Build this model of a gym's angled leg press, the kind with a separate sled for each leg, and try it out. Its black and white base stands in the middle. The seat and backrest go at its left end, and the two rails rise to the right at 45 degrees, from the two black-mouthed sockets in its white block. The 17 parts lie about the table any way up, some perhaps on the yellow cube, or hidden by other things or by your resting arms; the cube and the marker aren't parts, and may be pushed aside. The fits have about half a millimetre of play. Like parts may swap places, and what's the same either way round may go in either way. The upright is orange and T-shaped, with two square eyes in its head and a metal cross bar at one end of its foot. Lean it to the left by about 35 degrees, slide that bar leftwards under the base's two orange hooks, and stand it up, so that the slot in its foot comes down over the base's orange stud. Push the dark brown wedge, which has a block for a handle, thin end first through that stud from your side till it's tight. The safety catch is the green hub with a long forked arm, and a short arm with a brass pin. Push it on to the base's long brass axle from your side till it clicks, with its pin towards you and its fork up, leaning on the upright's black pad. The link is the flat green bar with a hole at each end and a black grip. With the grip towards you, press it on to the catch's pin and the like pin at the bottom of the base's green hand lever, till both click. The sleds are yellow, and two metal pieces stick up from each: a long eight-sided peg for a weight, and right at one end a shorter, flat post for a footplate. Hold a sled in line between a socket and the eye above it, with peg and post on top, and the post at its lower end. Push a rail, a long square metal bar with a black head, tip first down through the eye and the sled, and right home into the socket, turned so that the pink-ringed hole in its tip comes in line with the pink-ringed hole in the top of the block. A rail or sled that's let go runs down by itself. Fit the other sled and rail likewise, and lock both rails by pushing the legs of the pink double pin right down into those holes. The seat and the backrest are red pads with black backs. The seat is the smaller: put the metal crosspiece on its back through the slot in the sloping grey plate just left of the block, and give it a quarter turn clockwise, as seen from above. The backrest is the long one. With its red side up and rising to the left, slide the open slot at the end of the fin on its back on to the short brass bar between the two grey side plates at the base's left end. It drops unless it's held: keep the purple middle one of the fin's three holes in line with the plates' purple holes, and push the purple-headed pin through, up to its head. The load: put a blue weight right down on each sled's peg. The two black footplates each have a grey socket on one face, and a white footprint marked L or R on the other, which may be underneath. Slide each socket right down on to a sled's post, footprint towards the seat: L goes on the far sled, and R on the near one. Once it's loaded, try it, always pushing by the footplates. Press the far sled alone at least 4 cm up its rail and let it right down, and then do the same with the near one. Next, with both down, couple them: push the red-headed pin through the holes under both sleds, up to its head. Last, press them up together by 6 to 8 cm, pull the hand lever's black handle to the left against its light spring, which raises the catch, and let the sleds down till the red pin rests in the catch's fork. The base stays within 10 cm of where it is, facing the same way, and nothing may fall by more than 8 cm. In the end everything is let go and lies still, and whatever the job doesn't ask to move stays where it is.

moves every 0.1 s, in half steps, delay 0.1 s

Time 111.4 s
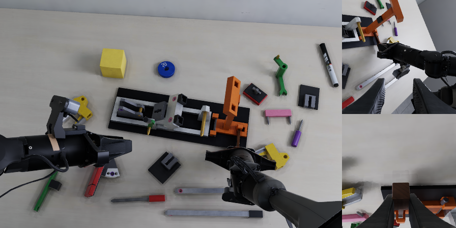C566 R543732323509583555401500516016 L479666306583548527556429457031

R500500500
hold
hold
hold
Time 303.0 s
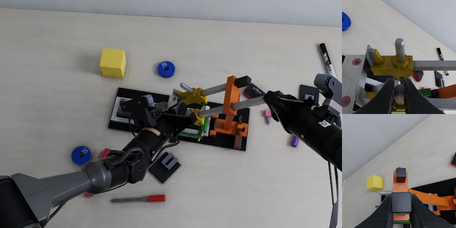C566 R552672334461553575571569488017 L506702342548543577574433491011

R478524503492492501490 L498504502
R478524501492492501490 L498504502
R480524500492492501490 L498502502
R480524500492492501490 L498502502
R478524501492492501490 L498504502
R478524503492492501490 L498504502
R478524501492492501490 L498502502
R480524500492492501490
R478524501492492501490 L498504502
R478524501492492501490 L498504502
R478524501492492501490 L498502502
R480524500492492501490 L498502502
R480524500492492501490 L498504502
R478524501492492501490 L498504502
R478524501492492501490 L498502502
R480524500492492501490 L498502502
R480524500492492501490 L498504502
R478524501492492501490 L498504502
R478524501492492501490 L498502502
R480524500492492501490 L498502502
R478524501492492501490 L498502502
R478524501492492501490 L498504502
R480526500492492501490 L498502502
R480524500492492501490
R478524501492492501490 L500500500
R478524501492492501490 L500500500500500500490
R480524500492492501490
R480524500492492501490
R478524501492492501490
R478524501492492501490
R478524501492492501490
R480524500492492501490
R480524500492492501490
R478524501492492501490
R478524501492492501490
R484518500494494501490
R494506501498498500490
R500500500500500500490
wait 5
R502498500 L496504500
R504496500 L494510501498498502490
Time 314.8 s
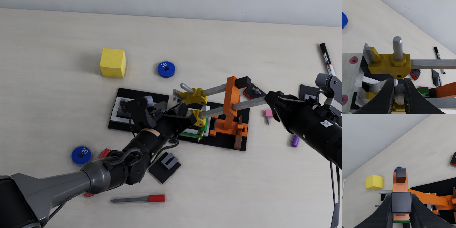C566 R552671333461553575571569488017 L507701341550541576572432490011

L506490499
L506490499
L506490499
L506490499
L506492497
L506492499
L506492499
L506490499
L506492499
L506492499
L506492499
L506492499
L506492497
L506492497
L504492500
R496504502 L502492500
R492510503 L502492500
R494510503 L504492500
R490514503 L502492500
R488518503 L504492500
R488518503496498498490 L504492500
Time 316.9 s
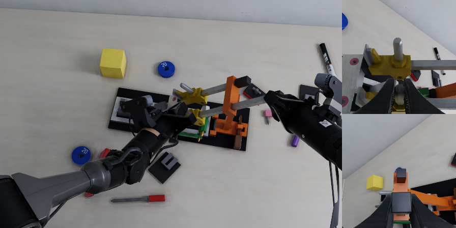C566 R552672334461553575571569489017 L506701342549541576572432490011

R486522502492496499490 L506492497
R482526500490494499490 L506490497
R482526498488492497490 L506490497
R481524496490494497490 L506490497
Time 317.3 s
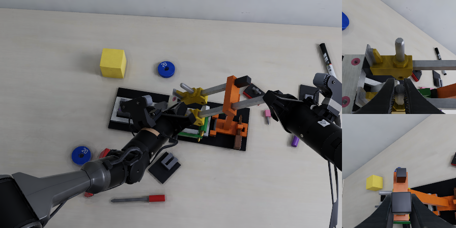C566 R552672334461553575572569488017 L506702342549542576573432490011

R483524496490494499490 L506490497
R483524496492494499490 L506488497
R483526496492492499490 L506488499
R483524496492494499490 L506488499
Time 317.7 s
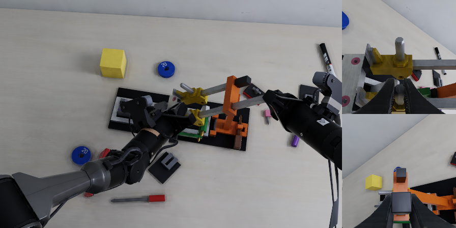C566 R552672334461554574572568488017 L506702342549542576573432490011

R483524496492494499490 L506488497
R486524498492494499490 L506488499
R483524496492494499490 L506488499
R483524496492494499490 L506490497
R486524498492494499490 L506490497
R483524496492494499490 L506488499
R483524496492494499490 L506488499
R485524496492494499490 L506488497
R483524496492494499490 L506488497
R483526496492494499490 L506488497
R485524496494494499490 L506488499
R483524496492494499490 L506490499
R483526496492492499490 L506490499
R483526496492494499490 L506488499
R483526496492494499490 L506488499
R483524496492494499490 L506490497
R483526496492492499490 L506490499
R483526496492492499490 L506490499
R483524496492494499490 L506490499
R485524496492494499490 L506488499
R490518497494496499490 L506490499
R496506498498498498490 L506490499
R500500500500500500490 L506490499
L506488499
R496504498 L506488499
R496504498 L506490499
R496504498 L506490499
R496504498 L504490500
R496504498 L504490500
R496504498 L506490499
R496504498 L506490499
R498504498 L504490500
R498504498 L506490499
R498504498 L506490499
R498504498 L506490499
R498504498 L504490500
R498504498 L504490500
R498504498 L504490500
R498504498 L504490500
L504490500
L504490500
L504490500
L504492500
L504492500
L504492500
L504492500
L504492500
L504492500
L504492500
R502496500 L500496500500498500490
R508492499 L494498503
R508492499 L496498502
R508492501 L495500505500498500490
R506492501 L491500505500496500490
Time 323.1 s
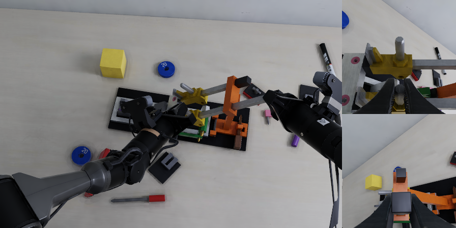C566 R552672334461555574572569487017 L506702341549542576572432490011

R506492501 L491500505
R506492501 L491500505
R506492501 L491500505
R506492501 L491500505
R506492501 L491500507
R504494502 L493502505
R504496502 L493502505
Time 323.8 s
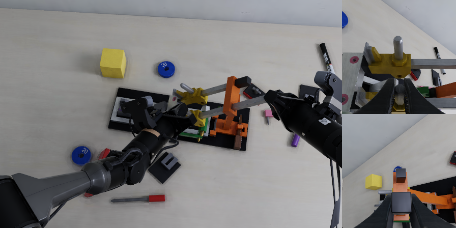C566 R552671334461555574572569487017 L507702341550542576572432490011

R502496502 L493504505
R502496502 L493504505
R502496502 L493502505
R502496502 L493504505
R502496502 L493504505
R502496502 L493504505
R502496502 L493504505
R502496502 L493504505
R502496502 L493504505
R502496502 L493504505
L493504505
L494504503
L494504503
L494504503
L495504505
L495504505
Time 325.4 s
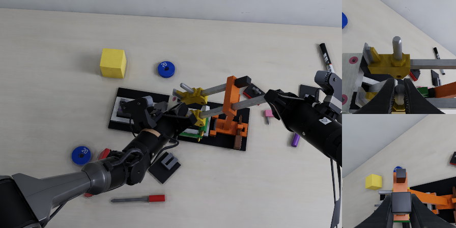C566 R552671334461555574572568487017 L507701341549541577572432490011

L494504503
L494504503
L495504505
L495504505
L494504503
L495504505
L495504505
L495504505
L494504503
L495504505
L494504503
L494504503
L495504505
L495504505
L494504503
L494504503
L494504503
L494504503
L494504503
L494504503
L494504503
L494504503
L496502502
L496502502
L496502502
L496504502
L496504502
L496502502
L496502502
L496504502
L496502502
L496502502
L496502502
L496502502
L496504502
L496504502
L496502502
L496502502
L496502502
L496502502
L496502502
L496502502
L496502502
L496502502
L496502502
L496502502
L496502502
L496502502
L496502502
L498502502
L498502502
L500498500
L502494500502500498490
L504490500
L508486499504502498490
L508488499
L506488499
L506488499
L506488499
L506488499
L506488499
L506488499
L506488499
L506490499
L506490499
L504490500
L506490499
L506490499
L504490500
L504490500
L506490497
L506490499
L506490499
L504490500
L504490500
L506490497
L506492497
L506490499
L504490500
L506490499
R496504500 L506490499
R492510501 L506490497
R492510501 L504490498
R488514501 L506490497
R484518502498498500490 L506490499
R484518498494494503490 L506490499
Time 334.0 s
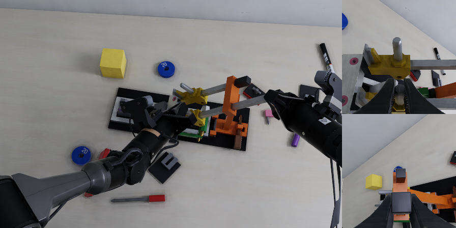C566 R552671334461555574571569487017 L507701341549541577573432490011

R481522494491490505490 L506490497
R479528490488488503490 L506490497
R479526492488490503490 L506490497
R479526490488492503490 L506490497
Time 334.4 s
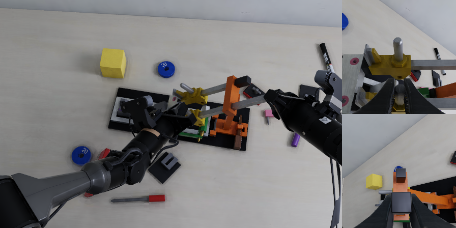C566 R552672334460555574571569487017 L506701341549541577573432490011

R479526490490492503490 L506490497
R479526490490492503490 L506490497
R481526490490492503490 L506490497
R481526490490492503490 L506490499
R479526490490492503490 L506490499
R479526490490492503490 L506492497
R481526490490492503490 L506490497
R479526490490492503490 L506490499
R479526490490492503490 L506490499
R479526490490492503490 L506490497
R481526490490492503490 L506490497
R479526490490492503490 L506490499
R481524490490492503490 L506490499
R481524490490492503490 L506490499
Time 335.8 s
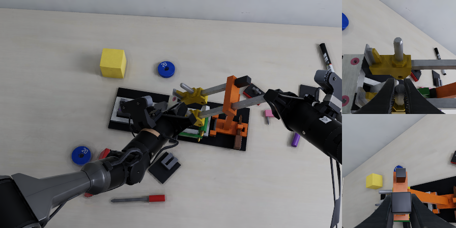C566 R552672334460555573571569487017 L506701341549541577573432490011

R481524490490492503490 L506490499
R481524490490492501490 L508490499
R481524490490492503490 L508490499
R481524490490492503490 L508490499
R481524490490492501490 L508490499
R481524490490492501490 L508490499
R481524490490492503490 L508490499
R481524490490492503490 L508490499
R481522490490492503490 L506490499
R481524490490492501490 L506492499
R485518494492494501490 L506492499
R496506498498498500490 L506492499
R500500500500500500490 L506492499
L506492499
L506492499
L506492499
L506492499
L504492500
L504492500
L504492500
L504492500
L504492500
L504492500
L504492500
L504492500
L504492500
L504492500
R500500500 L504500498500500500490
R502498500 L502508496
R504496500 L500512496496500502490
R506494499 L498518496
R506494499 L497518494
R504496500 L497524492495500505490
R504498500 L495532493493500507490
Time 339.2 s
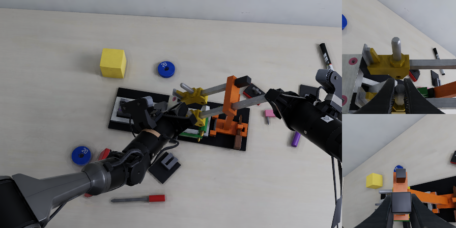C566 R552671334459555573571569487017 L507701341549540577572432489011

R502498500 L493532493491500507490
L493532493493500507490
L495532493493500507490
L495532493493500507490
L495532493493500507490
L493532493493500507490
L493532493493500507490
L495530493493502507490
L495530493493502507490
L493530493493500507490
L493530493493500507490
L495530493493502507490
L495530493493502507490
L493530493493502507490
L493530493493502507490
L493530493493502507490
L493532493493500507490
L493530493493500507490
L493530493493502507490
L493530493493502507490
L493530493493500507490
L493532493491500507490
L493530493493502507490
L493530493493502507490
L493530493493502507490
L493532493493502507490
L493532493491500507490
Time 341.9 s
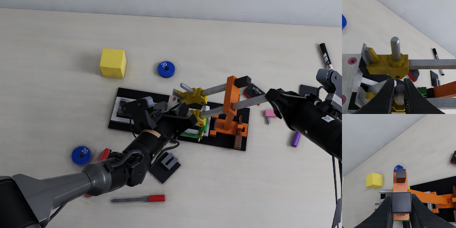C566 R553671334459555573571569488017 L507701341549540577572432489011

L493530493491500507490
L493530493493500507490
L493532493493502507490
L493530493493502507490
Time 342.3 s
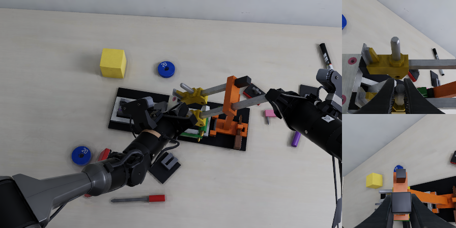C566 R553671334459555573571569488017 L507701341549540577572432489011

L493532493493502507490
L493532493493502507490
L493530493493500507490
L493532493491500507490
L493532493493502507490
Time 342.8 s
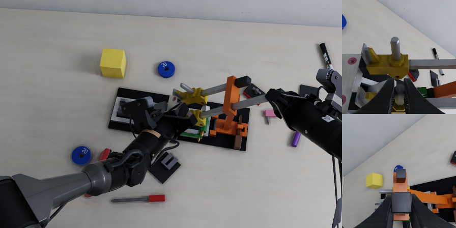C566 R553671334459555573571569488017 L507701341549540577572432489011

L495530493493502507490
L493532493491500507490
L493532493493500507490
L493530493493502507490
L493530493493502507490
L493532493491500507490
L493532493491500507490
L493532493493502507490
L493530493493502507490
L493530493491500507490
L493532493491500507490
L493532493493502507490
L493530493493502507490
L493532493491500507490
L493532493491500507490
L493532493493502507490
L493530493493502507490
L493530493491500507490
L493532493491500507490
L495528495493502507490
L497524494495502505490
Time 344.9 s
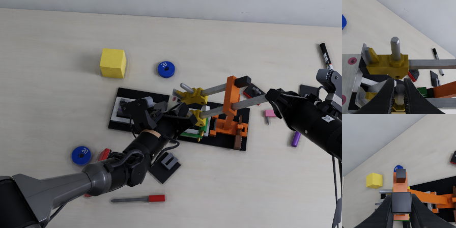C566 R553671334459555573571569488017 L507701341549540577572432489012

L498520496495500505490
L500516496496500502490
L502512496
L502510498498500502490
L502506500
L504502500500500500490
L504500502
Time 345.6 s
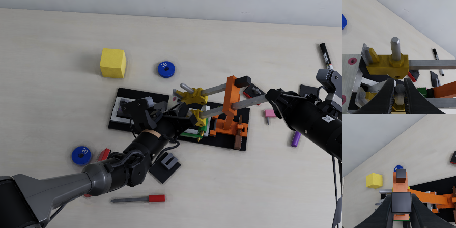C566 R553671334459555573571569487017 L507701341549540577572432490012

L506496501502500498490
L506496501
L504496502
L504496502
L504496502
L504496504
L504496502
L504496502
L504498502
L504496502
L504496502
L504496502
L504498502
L504498502
L504496502
R496504500 L504498502
R492508501 L504498502
R490510501 L504496502
R486514500 L504496502
R484518500496498500490 L504496502
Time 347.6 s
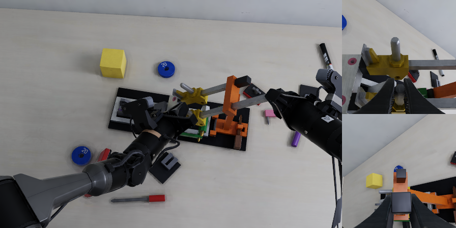C566 R552671334460555573572569488017 L507701341549540578572431490012

R482520498492494501490 L504496502
R479526496486492502490 L504496502
R475530495484490502490 L504496502
R475530495486490504490 L504496502
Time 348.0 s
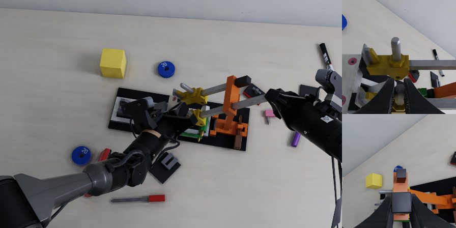C566 R552671334460555573572568488017 L507701341549540578572431490012

R477530495486490504490 L504496502
R477530493488490503490 L504494502
R477530493486492504490 L504494502
R477530493486492504490 L504496502
R477530493486492504490 L504496502
R477530493488492503490 L504494502
R477530493488490503490 L504494502
R477530493488490503490 L504494502
R483522496490494503490 L504494502
R494508499496498500490 L504496502
R500502500500500500490 L504496502
L504494502
R498504500 L504494502
R498504500 L504496502
R498504500 L504496502
R498504500 L504494502
R498504500 L504494502
R498504500 L504494502
R498504500 L504496502
R498504500 L504496502
R500502500 L500502500500502500490
R500500500 L500508500498502502490
R502498500 L498514498
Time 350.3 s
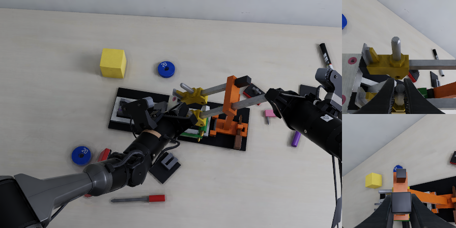C566 R552671335460556573572568487017 L507701341549540578572431490012

L497518494496502504490
L497518494496502504490
R504496500 L495522493495502507490
R506494499 L495528493493502507490
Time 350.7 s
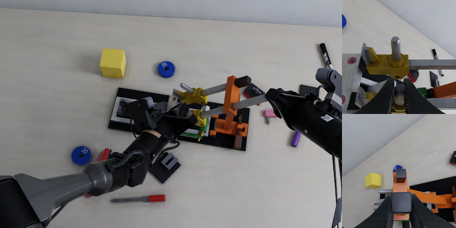C566 R553671334460556573572568487017 L507701341549540577572431490012

R504494500 L493528493493500507490
R502494500 L493528493493500507490
R502494498 L493528493493500507490
R502494498 L493528493493502507490
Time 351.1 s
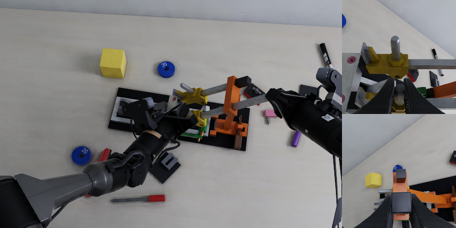C566 R553671334460556572572568487017 L507701341549540577572431490012

R502494500 L493528493493502507490
R502494500 L493528495493502507490
R502494500 L493528495493502507490
R502494498 L493528493493502507490
R502494498 L493528493493502507490
R500494498 L493528495493502507490
R500494498 L493528495493502507490
R500494500 L493528495493502507490
R502494500 L493528493493502507490
R502494500 L493528495493502507490
R502494500 L493526495493500507490
R502494500 L493526495493500507490
R502494500 L493526495495502507490
R500494498 L493526493495502507490
R500494498 L493526495493500507490
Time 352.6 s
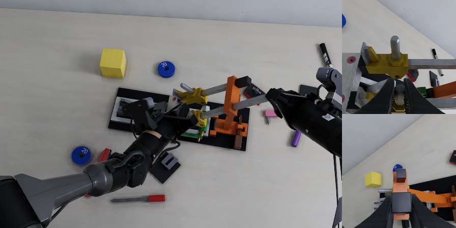C566 R553671334459556572572568487017 L507701341549540577572431490012

R500494500 L493526495493500507490
R502494500 L493526495495502507490
R502494500 L493526495495502507490
R502494500 L493526495493500507490
R502494500 L493526495493500507490
R502494500 L493526495493500507490
R502496500 L493526495495502507490
R500496500 L493526495495502507490
R500496500 L493526495493500507490
R500496500 L493526495493500507490
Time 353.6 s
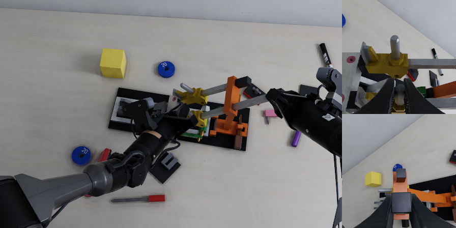C566 R553671334459557572572568487017 L507701341550540577571431490012

R502496500 L493526495493500507490
R502496500 L493526495495502507490
R500496500 L493526495495502507490
R500496500 L493526495493500507490
R500496500 L493526495493500507490
R500496500 L493526495493500507490
R500496500 L493526495495502507490
R502496500 L493526495495502507490
R502496500 L493526495493500507490
R502496500 L493526495493500507490
R500496500 L493526495493500507490
R500496500 L493526495495502507490
R500496500 L493526495495502507490
R500496500 L491526495493500507490
R502496500 L493526495493500507490
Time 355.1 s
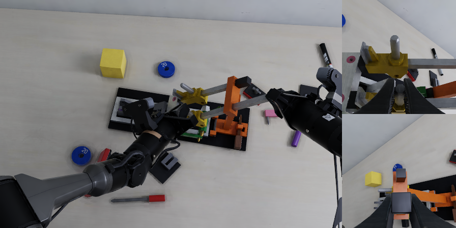C566 R553671334459557572572568487017 L508701341550540577571431490012

R502496500 L493526495493500507490
R502496500 L493526495495500507490
R500496500 L493526495495500507490
R500496500 L493526495495500507490
R500496500 L493526495493500507490
R500496500 L493526495493500507490
R500496500 L493526495495500507490
R502496500 L493526495495502507490
R502496502 L493526495495502507490
R502496502 L491526495493500507490
R502496500 L491526495493500507490
R502496500 L493526495493500507490
L493526495495500507490
R500496500 L493526495495500507490
L493526495495500507490
L493526495493500507490
L493526495493500507490
R502496502 L493526495495500507490
R502496502 L493526495495502507490
L493526495495502507490
L491526495493500507490
L491526495493500507490
L493526495493500507490
L493526495493500507490
L493526495495500507490
L493526495495502507490
L493526495495502507490
L491526495493500507490
L491526495493500507490
L493526495493500507490
L493526495493500507490
L493526495493500507490
L493526495495502507490
L493526495495502507490
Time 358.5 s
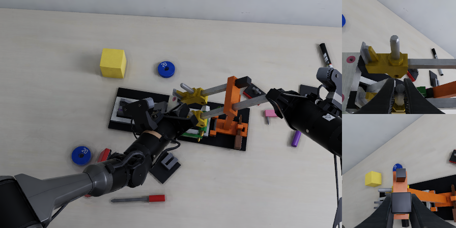C566 R553671334459557571572568487017 L508701341550540577571431490012

L491526495493500507490
L491526495493500507490
L494522497495500507490
L496518496496500504490
L496514498
L498512498
L498508500498500502490
L500504502
L500502502500500502490
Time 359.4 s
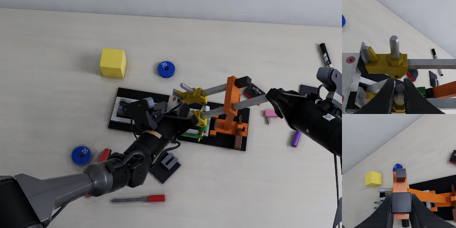C566 R553671334459557572572568487017 L508701341550539577571431490012

L500498502
hold
hold
R498504498
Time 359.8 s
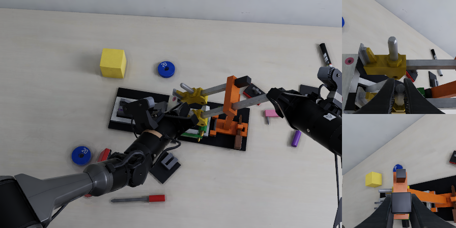C566 R553670334459556572572568487017 L508700341550539578571431489012

R498504498
R498504498
R498504498
R498504498
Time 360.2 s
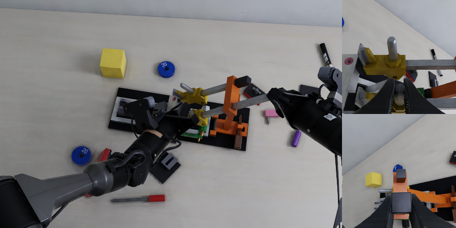C566 R553670334459556572572568488017 L508700341549539578572431489012

R498504498 L498504500
R498504498
R498504498
R498504498
R498504500
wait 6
R494506501
R490510501
R492510501
R488514501498498500490
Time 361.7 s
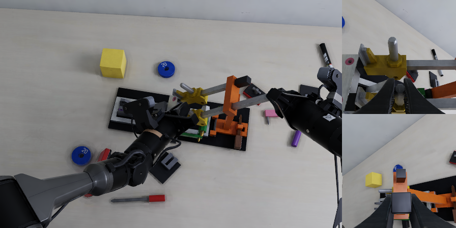C566 R553670334459556572572568487017 L508701341549540577572431490012

R484516502494496501490
R486516500492492503490
R482520498490490503490
R480522500490490503490
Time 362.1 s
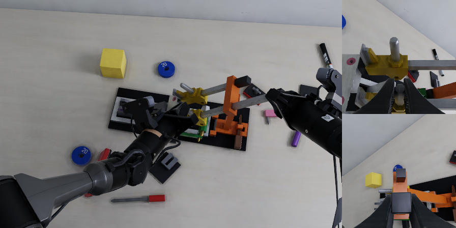C566 R553671334460556572572568487017 L507701341549540577572431490011

R480522500490490503490
R478526499490492503490
R473530495490494501490 L504498500
R473528493490496499490 L504496500
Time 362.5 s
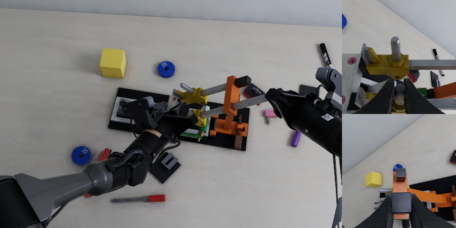C566 R552671334459556572572568487017 L507701341549540577572431490011

R475528495490496501490 L504496500
R500500500500500500490 L508494499
R500500500 L508490499
R498504500 L508490499
